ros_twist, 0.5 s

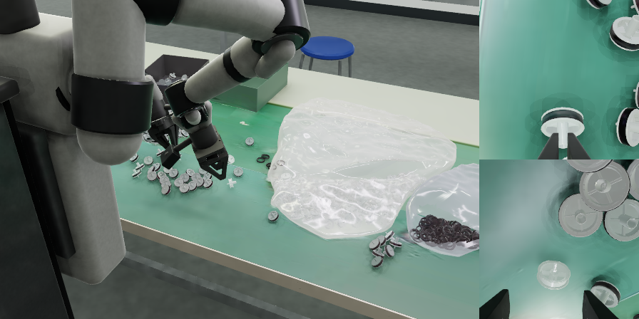R 370 -87 56, 20 -25 -95, 78 63 0, 39. L 431 77 34, -16 -48 -86, -97 -10 23, 4. Camera -441 -506 692, 76 34 -55, 41 -91 0

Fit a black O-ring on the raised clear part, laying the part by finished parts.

right_twist: {linear: {x: 0.007, y: -0.009, z: -0.020}, angular: {x: -0.21, y: -0.08, z: 0.08}}
right_gripper: {position: 0.039}
left_twist: {linear: {x: 0.001, y: 0.002, z: -0.009}, angular: {x: 0.17, y: 0.04, z: 0.01}}
left_gripper: {position: 0.000}
